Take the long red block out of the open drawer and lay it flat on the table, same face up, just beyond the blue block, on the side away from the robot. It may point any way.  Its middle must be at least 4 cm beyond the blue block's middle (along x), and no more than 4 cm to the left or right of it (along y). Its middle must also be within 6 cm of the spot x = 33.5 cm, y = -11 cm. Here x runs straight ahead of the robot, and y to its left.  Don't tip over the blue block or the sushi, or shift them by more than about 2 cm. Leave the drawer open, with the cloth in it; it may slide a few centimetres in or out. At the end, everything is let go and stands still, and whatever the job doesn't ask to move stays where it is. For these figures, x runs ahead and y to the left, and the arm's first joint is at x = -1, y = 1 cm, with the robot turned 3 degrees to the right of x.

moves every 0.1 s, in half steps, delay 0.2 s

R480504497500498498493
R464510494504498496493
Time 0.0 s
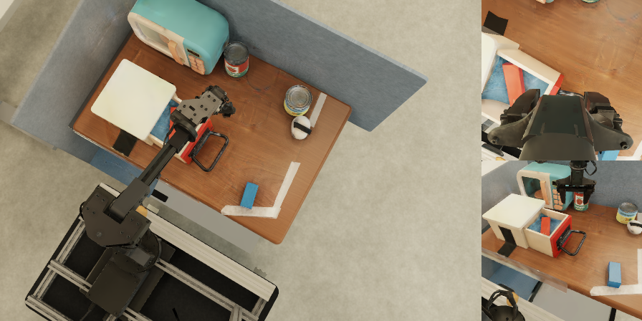C580 R479729318491598516401489509048

R441512491504496496500
R433512488504496494500
R443508489504496494500
R445512491504494494500
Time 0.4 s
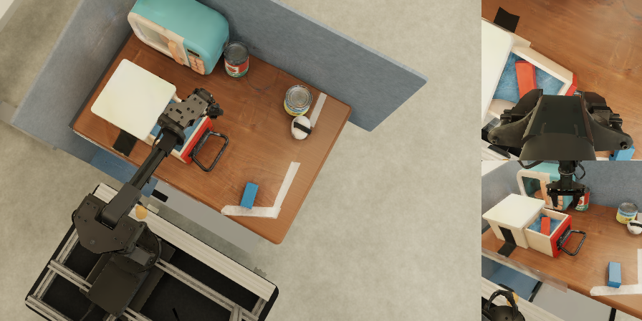C580 R471732317492598516401490508042

R445518489506494494500
R461534490504496496500
R482542495
R500548494
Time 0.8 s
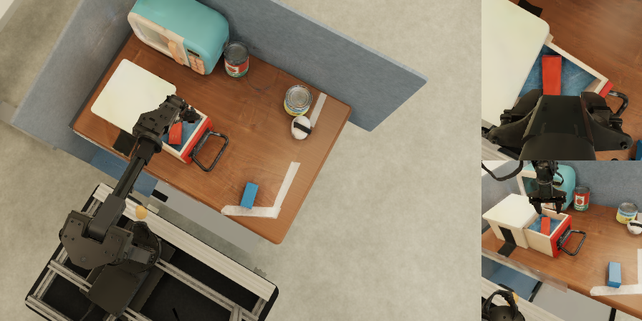C580 R460735315494598518400493504042

R508544492
R517538485
R527526481
R535512480
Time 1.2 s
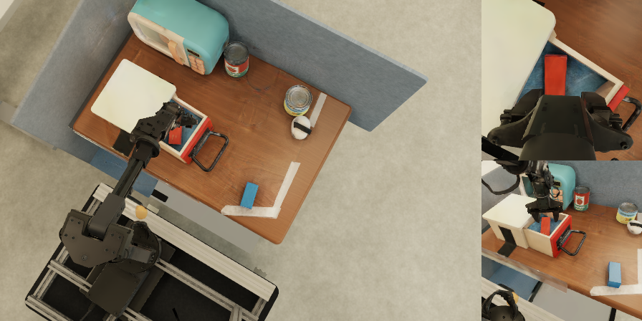C580 R459742314496598520400495503042

R539508476
R539508474
R541506474498506500500
R519506487
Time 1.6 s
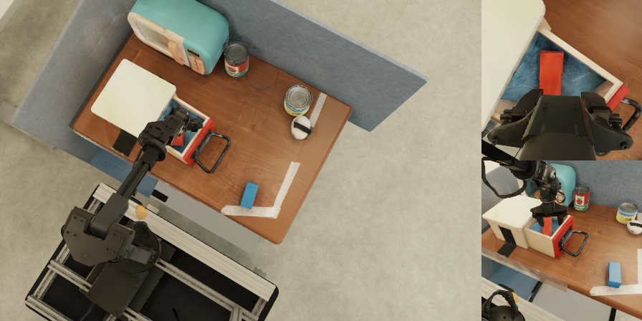C580 R462744312494598520400494501042

R498506500
R494506502
R490506505
R490506505
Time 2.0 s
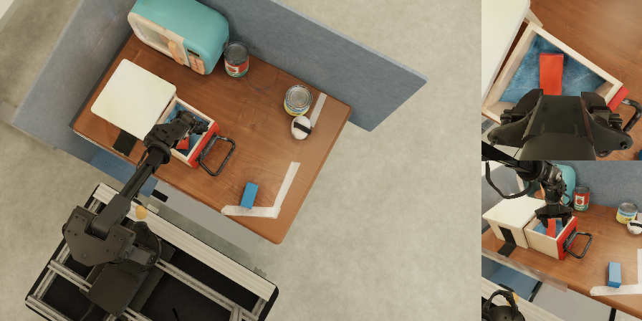C580 R464744311494598520400494502041

R490506505
R492504506
R492506506
R490504509
